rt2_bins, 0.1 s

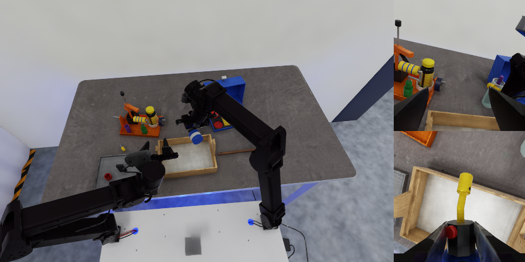R 351 -24 179, 10 33 -94, 33 -90 -28, 29. L 254 103 244, 98 -7 -19, -2 -96 27, 65. Camera -127 -16 881, 55 -4 -83, -8 -100 -1

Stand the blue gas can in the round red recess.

0 131 127 129 128 129 119 255 130 116 125 128 128 128 62
